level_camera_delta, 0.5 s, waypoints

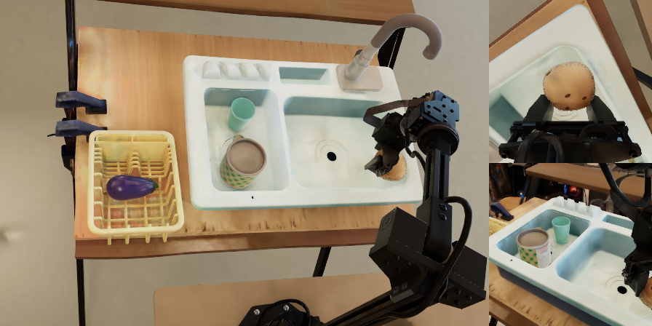R 394 652 320, -2 100 -3, -44 -3 -90, 40. Camera 757, 23 89 39, 97 -25 0

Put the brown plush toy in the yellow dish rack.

R443454488495436503498
